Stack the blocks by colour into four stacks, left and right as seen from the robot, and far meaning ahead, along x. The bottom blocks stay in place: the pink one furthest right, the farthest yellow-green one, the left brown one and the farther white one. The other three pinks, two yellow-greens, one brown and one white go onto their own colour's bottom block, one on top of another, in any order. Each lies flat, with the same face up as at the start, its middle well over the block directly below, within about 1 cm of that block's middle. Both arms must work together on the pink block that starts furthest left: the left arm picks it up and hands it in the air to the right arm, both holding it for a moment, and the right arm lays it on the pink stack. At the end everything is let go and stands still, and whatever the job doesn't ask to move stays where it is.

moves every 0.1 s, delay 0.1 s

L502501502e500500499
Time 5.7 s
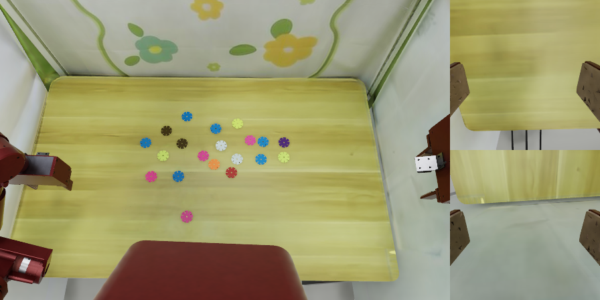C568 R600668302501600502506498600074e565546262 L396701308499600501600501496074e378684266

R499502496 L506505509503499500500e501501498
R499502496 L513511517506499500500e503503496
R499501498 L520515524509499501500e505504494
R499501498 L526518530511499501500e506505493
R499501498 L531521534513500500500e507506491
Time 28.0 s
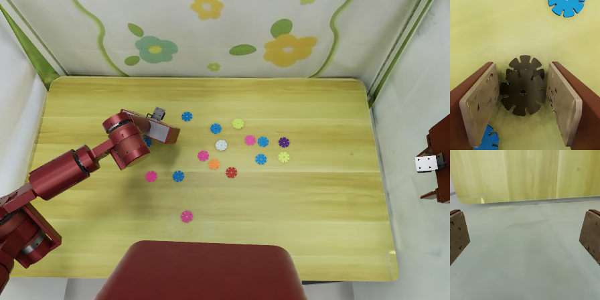C568 R600668302501600502506498600074e565546262 L455728359516591539593500462032e389671284

L503503504
L504504506
L504503505
L502503502
L500504501
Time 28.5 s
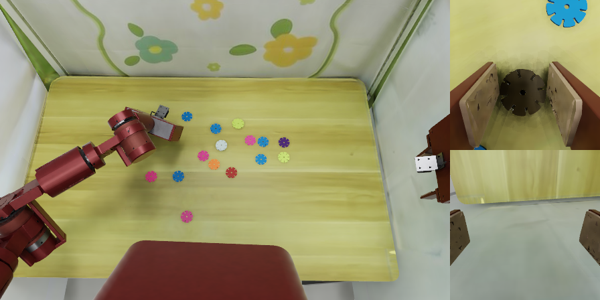C568 R600668302501600502506498600074e565546262 L456730361516591539593500462032e392670285

L500503500500500500514
L500501500500500500508
hold
hold
hold
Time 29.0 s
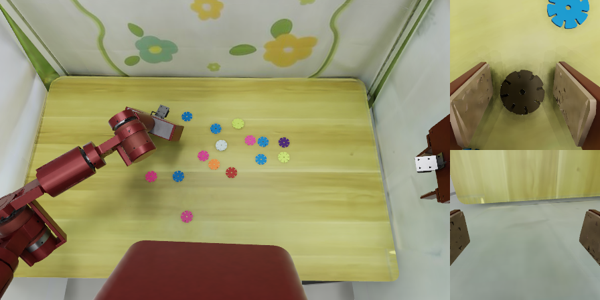C568 R600668302501600502506498600074e565546262 L456731362516591539593500462040e392670285

hold
hold
L500487500500500500508
L500475500500500500508
L500483501
L500495501
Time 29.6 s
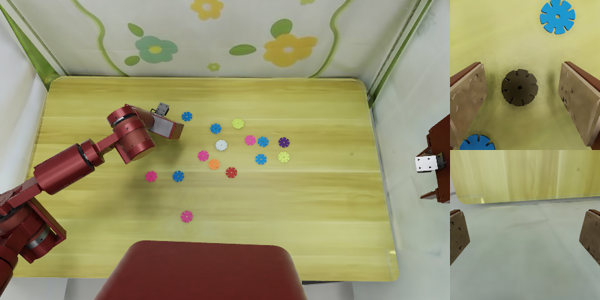C568 R600668302501600502506498600074e565546262 L457725361516591539592500461048e392669286

hold
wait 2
R496503501500499501500e499502502
R483513506500497503500e498507509
R467525511499494506500e497514518
R449537513499491510500e496522526
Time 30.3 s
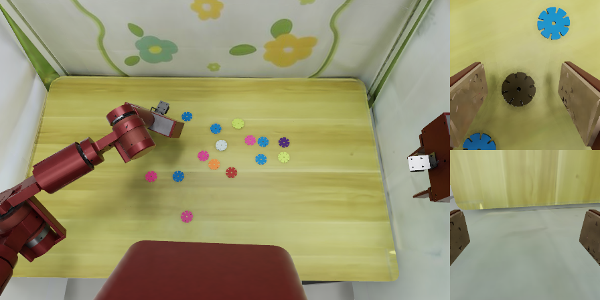C568 R595672304498600502503498600074e565549265 L457725361517591539592500461048e392668286

R433548512499489514500e495530531
R419555508498489517500e493537535
R407558502498491520500e493544536
R397558493498492522500e492549534
R392554486497495523500e492554531
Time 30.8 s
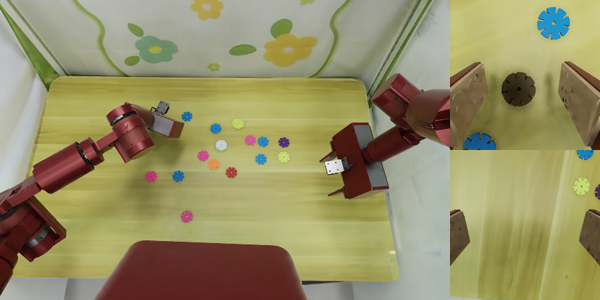C568 R554698311468595498484496599074e563567281 L457725361517591539592500461048e392668286

R391547480496499523500e492557527
R394539476496502523500e493559522
R400531475496505522500e494559517
R411523476495508519500e494556512
R424517479494510516500e494551507
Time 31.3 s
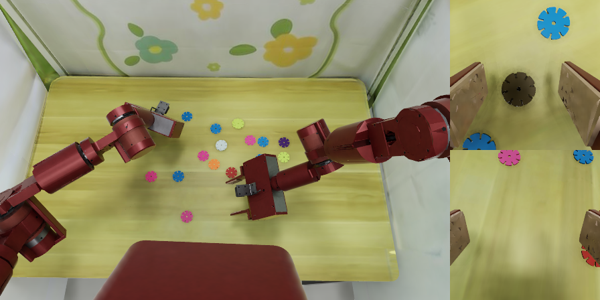C568 R498719303432573497488493599074e560596294 L457725361517591539592500461048e392668286

R437512484494510514500e495546503
R452509488495509510500e496538501
R467506492496507507500e498527499
R481503495497505504500e499516499
R493502497e499506500
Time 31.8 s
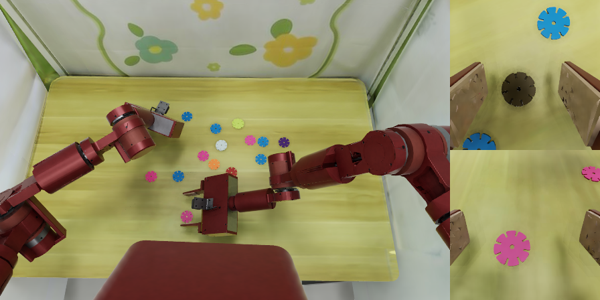C568 R472725298419558503503499600074e558615295 L457725361517591539592500461048e392668286

hold
hold
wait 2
R501505498e500505500
R503516495e501515499
R504519493e501518499
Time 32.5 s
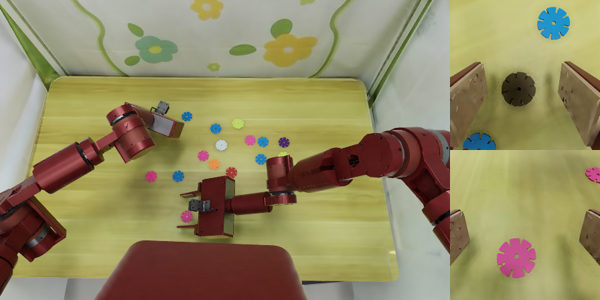C568 R470726297418558504505500600074e558618295 L457725361517591539592500461048e392668286

R502510495e501510499
R501502499
hold
hold
hold
R501501500500500500484
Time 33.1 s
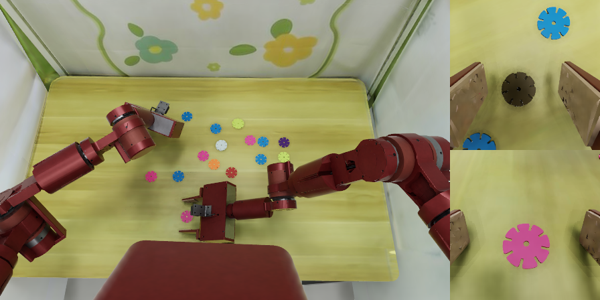C568 R471730295418558504505500600074e558622295 L457725361517591539592500461048e392668286

R501501500500500500484
R501501501500500500494
R501501501500500500477e512506505
R501501500501500500478e511505505
R501500501500500500493
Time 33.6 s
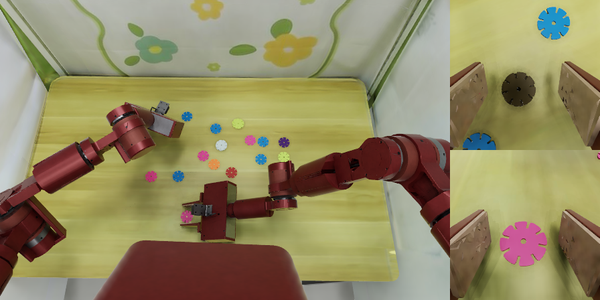C568 R471730296418558504505499600042e560623296 L457725361517591539592500461048e392668286

hold
hold
hold
R500501500
R500502500
Re511508504
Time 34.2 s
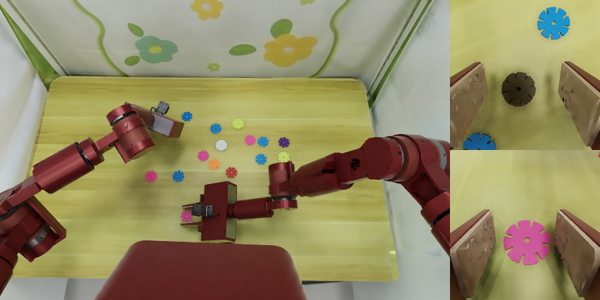C568 R471731295418558504504500600038e561623296 L457725361517591539592500461048e392668286

Re511507504
hold
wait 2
R500501500
R500502500
hold
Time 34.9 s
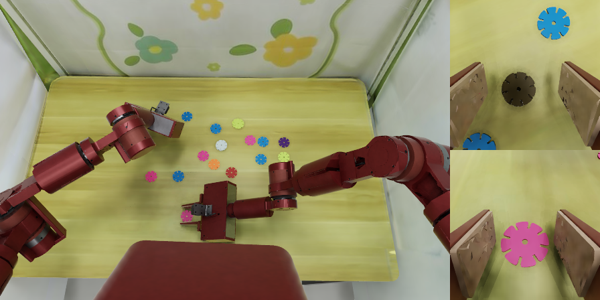C568 R471731296418557504505500600038e563625297 L457725361517591539592500461048e392668286

Re506504502
Re506503502
hold
hold
hold
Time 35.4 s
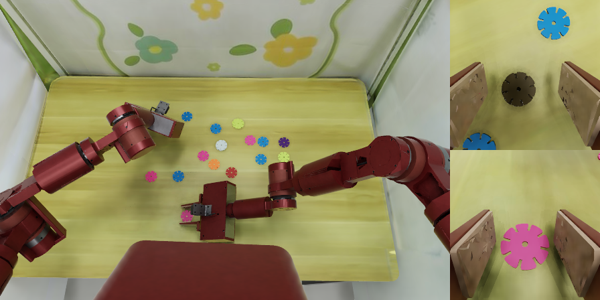C568 R471731296418557504505500600038e564626297 L457725361517591539592500461048e392668286

R500500500500500500487
R500500500500500500487
R500500500500500500493
R500500500500500500493
R500500500500500500493
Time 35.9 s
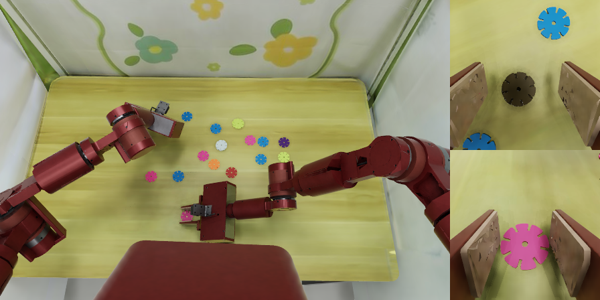C568 R471731296418557504505500600032e565625297 L457725361517591539592500461048e392668286

R500481500
R500463500
R500474503
R500493503e506497503
Re505503502
hold
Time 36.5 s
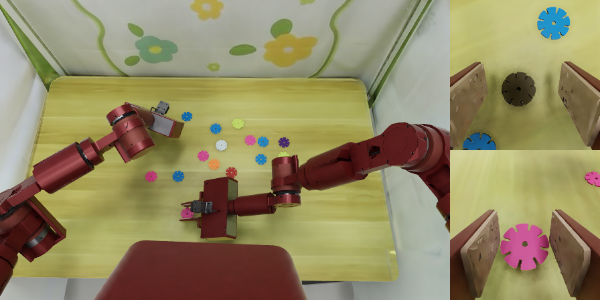C568 R472723296419558504504500600032e567618299 L457725361517591539592500461048e392668286

hold
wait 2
R504501505500502500490e501499500
R514504519498508499490e504496501
R529507539496515498504e508492502
R543508557497521498500e511489503
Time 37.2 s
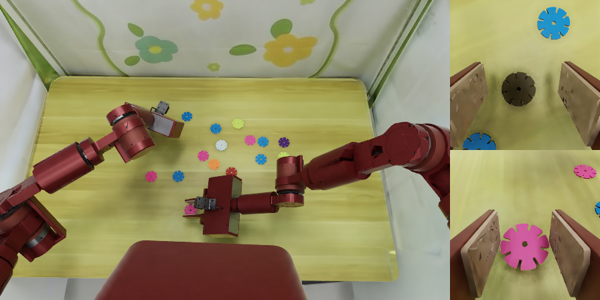C568 R476724301419558509512502599032e568618299 L457725361517591539592500461048e392668286

R555506570498525498490e513487503
R563501578500527499490e514486503
R567495579503527499504e514486502
R566491572504525500500e513487502
R555489557504520501490e510490501
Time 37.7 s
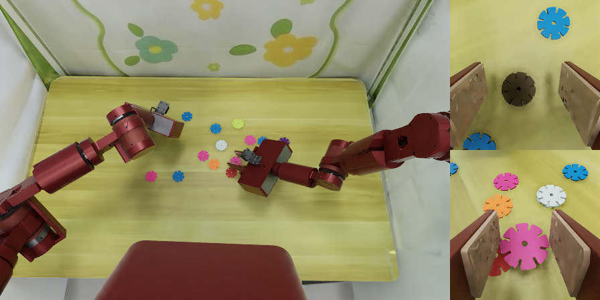C568 R508724337433560544556502583032e575612300 L457725361517591539592500461048e392668286

R535492535503512500490e506494501
R513496513501504500504e503497500
R502499502
R500500500500500500490
hold
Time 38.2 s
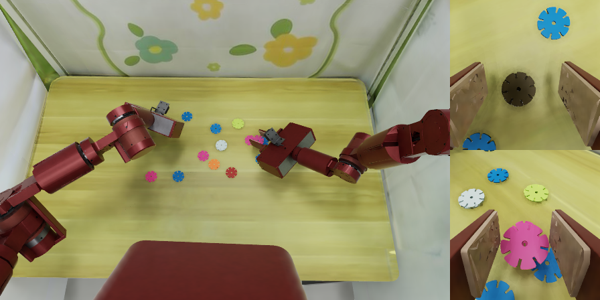C568 R520721349440558555567500574032e577609300 L457725361517591539592500461048e392668286

R500500500500500500504
R499504499e500504500
R498511497500500500490e500511500
R498512497e500512500
R499507497500500500504e500506500
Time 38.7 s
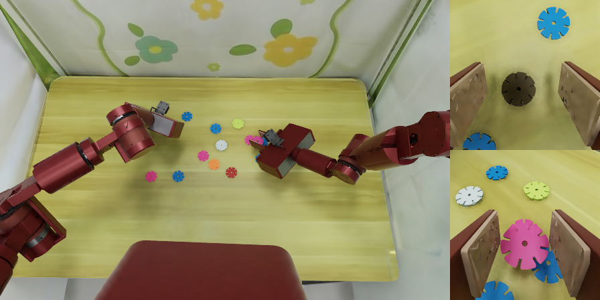C568 R520724349440558555567500574032e577611300 L457725361517591539592500461048e392668286

R500501499
R500500500500500500490
hold
R500500500500500500504
R495504504e497505499
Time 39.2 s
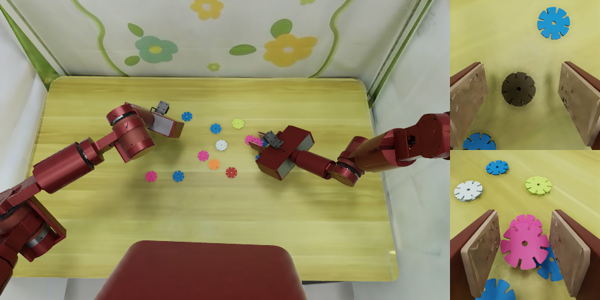C568 R520725348440558555567500574032e577613300 L457725361517591539592500461048e392668286

R484511513500500500490e491514498
R482512514e490516498
R490507505500500500504e495509499
R497502500
R500500500500500500490
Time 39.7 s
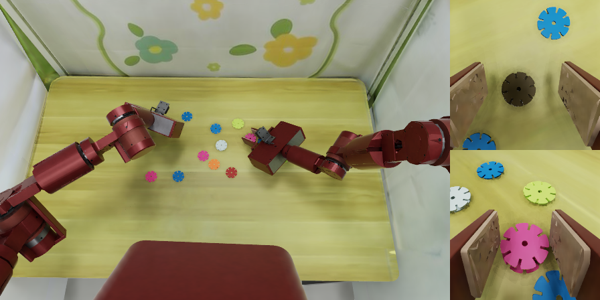C568 R516728353440557556568499574032e574617300 L457725361517591539592500461048e392668286

hold
R500500500500500500504
R500502500500500500490
R501504500500500500493
R501503500500500500507
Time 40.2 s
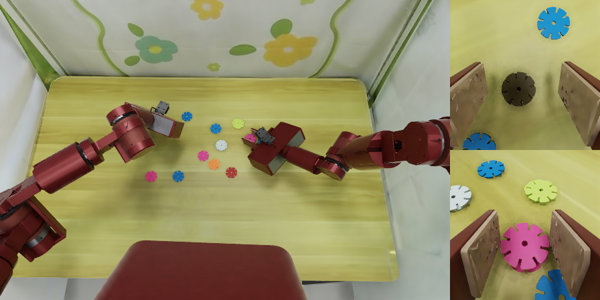C568 R515728353440557556568499574032e574618300 L457725361517591539592500461048e392668286

R501501500500500500507
hold
hold
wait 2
R500487500500500500509
R500475500500500500509
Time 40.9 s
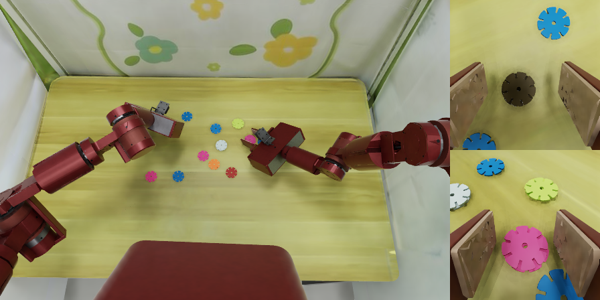C568 R516729352440558555568500574041e574618300 L457725361517591539592500461048e392668286

R500483500
R500494501
hold
hold
hold
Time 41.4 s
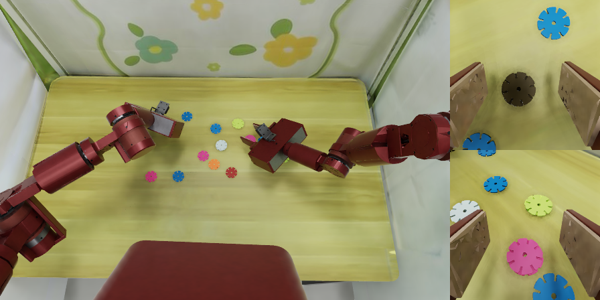C568 R515723353440557556568499574046e575612300 L457725361517591539592500461048e392668286

R503501496499501501500e500500500
R513503488498504502500e501500500
R526504481498509503500e502500500
R541504480499514501500e503500500
R550502483500515499500e503499500
R549501487501514497500e502499500
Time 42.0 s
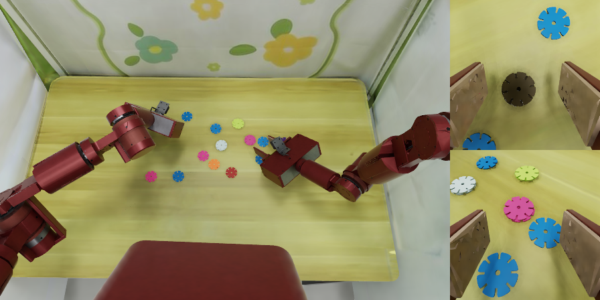C568 R528725344447557563578503563046e575612300 L457725361517591539592500461048e392668286

R535500493502509497500e502500500
R514499498501504499500e501501500
R503499500
hold
hold
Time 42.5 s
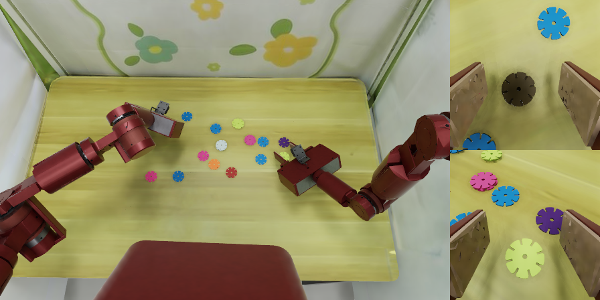C568 R540725341456558569584500554046e576612300 L457725361517591539592500461048e392668286

hold
R501506499e500506500
R503516497e501517500
R504519496e501519500
R502511497e501510500
R500503499
hold
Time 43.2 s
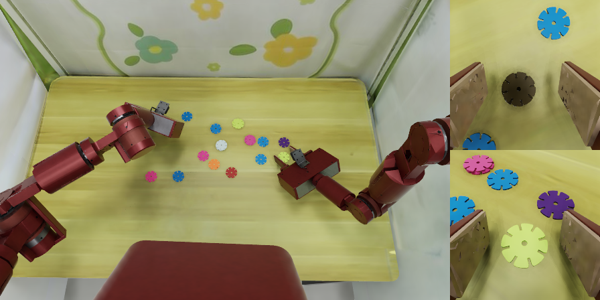C568 R540730340456557569584500554046e576617300 L457725361517591539592500461048e392668286

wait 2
R500501499500500500491
R500501498500500500491
hold
R500502499
R500503500
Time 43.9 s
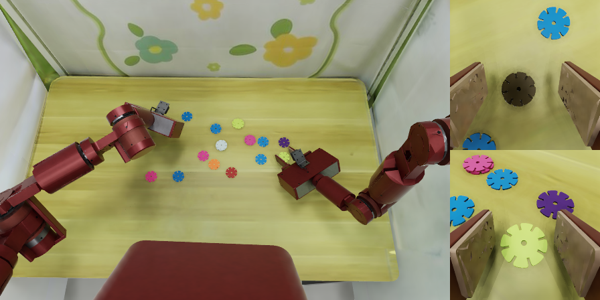C568 R540730340456557569584500554038e577617300 L457725361517591539592500461048e392668286

R500503500
hold
Re505501501
Re505500501
hold
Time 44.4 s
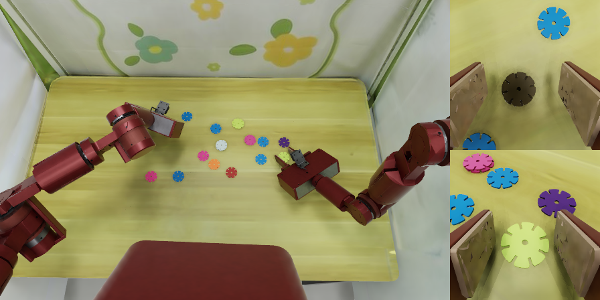C568 R540730340456557569584500554038e577618300 L457725361517591539592500461048e392668286

hold
hold
R500500500500500500486
R500499500500500500486
R500500500500500500493
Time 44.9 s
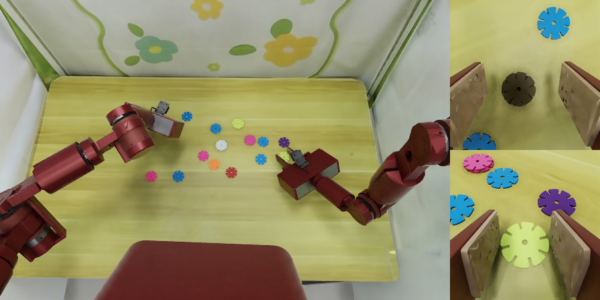C568 R540730340456557569584500554032e578618300 L457725361517591539592500461048e392668286

R500500500500500500493
R500500500500500500493
R500487500
R500473500
R500480501
R500494501
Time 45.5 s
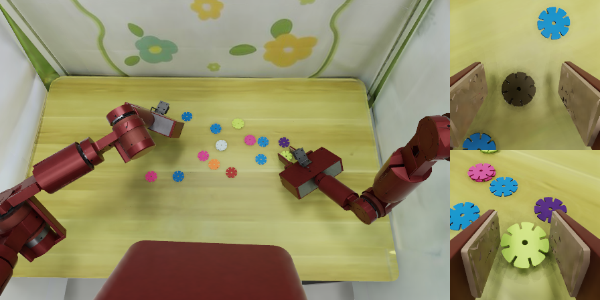C568 R541725340457558569585500553032e578613300 L457725361517591539592500461048e392668286

hold
hold
hold
R491501503500499500490e500501500
R471504513500496501490e499504500
R450505525500494501504e498508501
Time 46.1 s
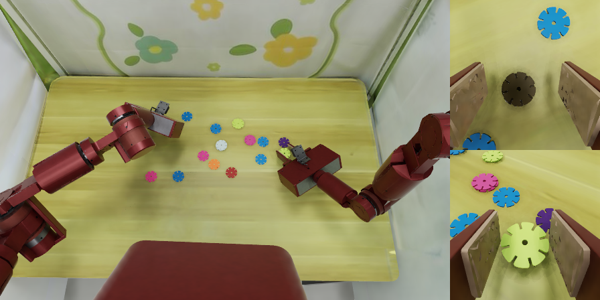C568 R538725342455557569584500555031e578612300 L457725361517591539592500461048e392668286

R440502534500494501500e498510501
R444497538500496500490e498511501
R459494536e499509501
R477495524500500500504e499506500
R492498509e500503500
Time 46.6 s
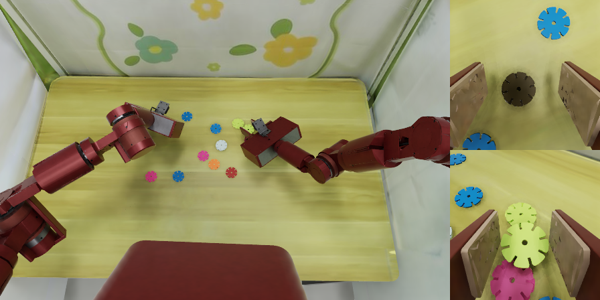C568 R514724360451557566580500560031e577617301 L457725361517591539592500461048e392668286

R498500501500500500490
hold
R500500500500500500504
hold
R494504505500499500490e497506499
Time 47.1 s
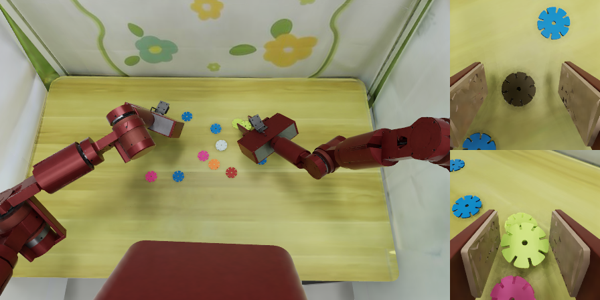C568 R512724361451557566580500560032e577618300 L457725361517591539592500461048e392668286

R484511513e491517497
R482512513500500500504e490519496
R490507505e495510498
R497502500499500500490
hold
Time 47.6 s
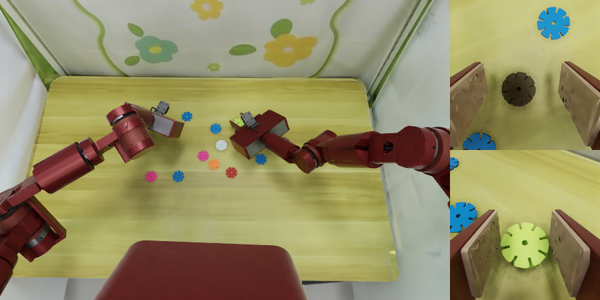C568 R507727366450557565579499561031e574623300 L457725361517591539592500461048e392668286

R500500500500500500504
hold
R500500500500500500490
R501501502
R503504504500500500504
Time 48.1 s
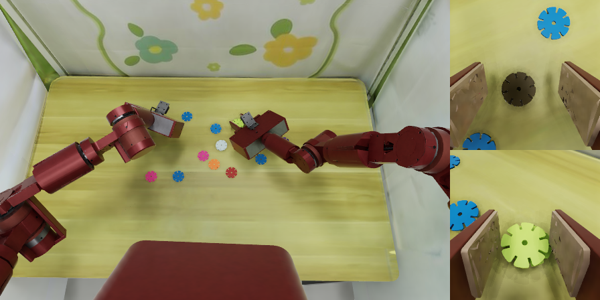C568 R507727366450557565579499561031e574623300 L457725361517591539592500461048e392668286

R501503503
R500501501500500500514
R500500500500500500507
hold
hold
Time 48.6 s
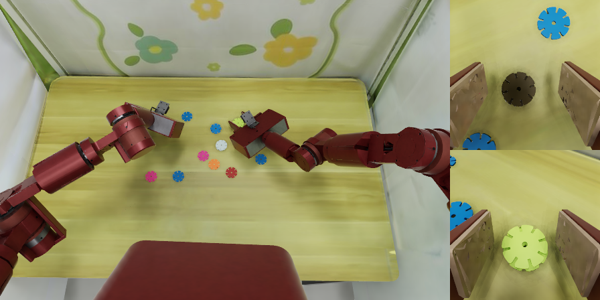C568 R507728367450557565579499561040e575624300 L457725361517591539592500461048e392668286

hold
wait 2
R500488500500500500509
R500475500500500500509
R500482501
R500494501
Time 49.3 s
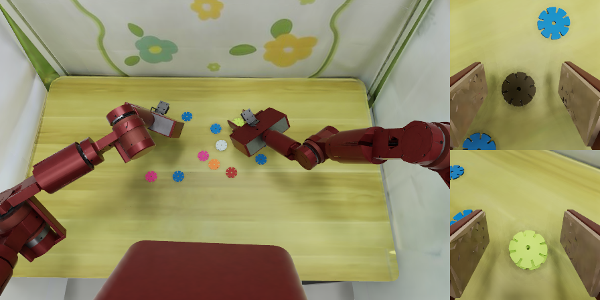C568 R507723366450557565579500561047e574620300 L457725361517591539592500461048e392668286

hold
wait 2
R473504475500492500500e490504498
R424508424500478500500e473510492
R415506411500475500500e470511491
R456501452499488501500e484506495
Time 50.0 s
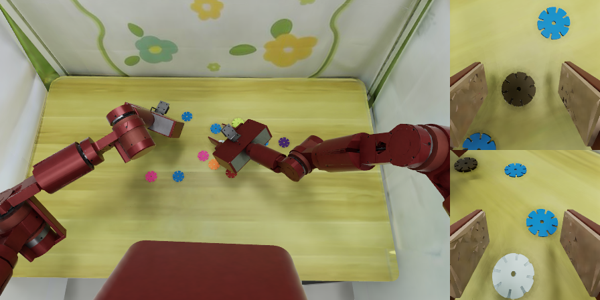C568 R488724348439558554566499575047e569620299 L457725361517591539592500461048e392668286

R491501489
hold
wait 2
R501505501e501505500
R504516501e503515499
R506519499e503518498
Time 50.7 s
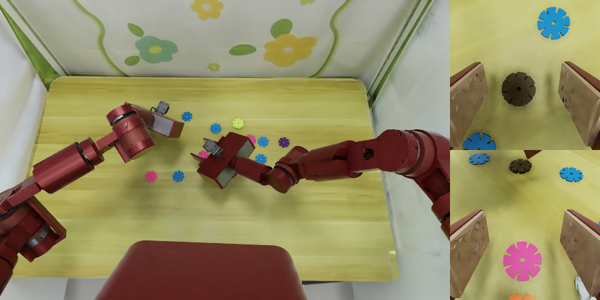C568 R481725342435557550561500579047e566623298 L457725361517591539592500461048e392668286

R503511498e501509499
R501503500
R500500500
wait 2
R500501499500500500492
R500501498500500500492
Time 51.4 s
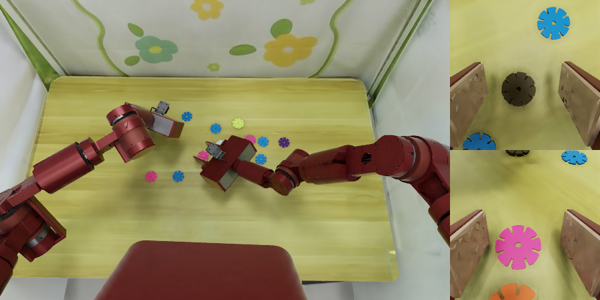C568 R482730341435557550561500579045e567627297 L457725361517591539592500461048e392668286

R499501498
R499502498
R499502498e507506502
R500501498e509507502
R501502498
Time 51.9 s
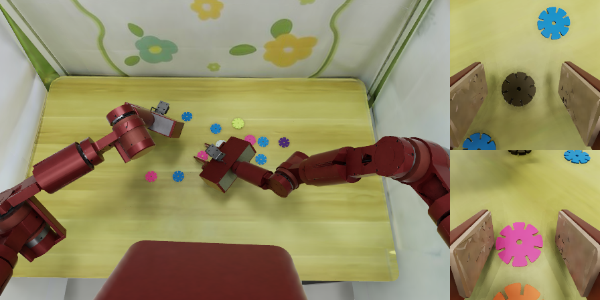C568 R482730341435557550561499579040e567628297 L457725361517591539592500461048e392668286

R500501499500500500505
R500500500500500500505
hold
hold
hold
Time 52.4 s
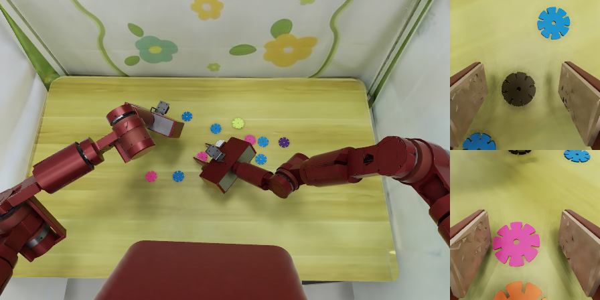C568 R482730341435557550561500579044e568629298 L457725361517591539592500461048e392668286

hold
R500501500
R500502500
R500503499
hold
Re505504501
Re505503501
hold
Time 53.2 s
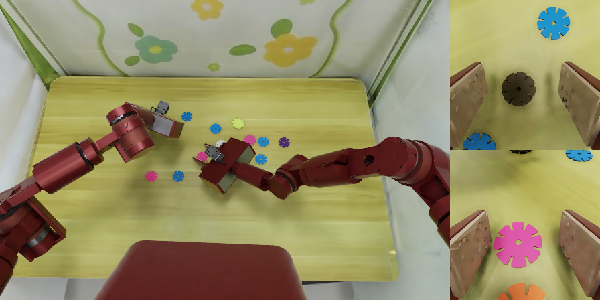C568 R481731341435557550561500579044e569630298 L457725361517591539592500461048e392668286

hold
hold
R500500501500500500480
R500500500500500500480
R500500500500500500492
